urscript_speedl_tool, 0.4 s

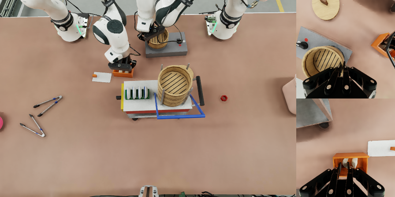R -153 890 532, 0 100 0, -99 0 11, 27. L -16 824 693, 2 100 4, -87 3 -50, 8. Camera 933, -2 94 35, 100 2 0

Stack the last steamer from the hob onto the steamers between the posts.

speedl(in_tool([0.000, 0.000, -0.045, 0.00, 0.00, 0.00]), a=5) # right
rq_move(178) # right
speedl(in_tool([0.061, -0.023, -0.136, 0.04, 0.11, 0.46]), a=5) # left
rq_move(255) # left
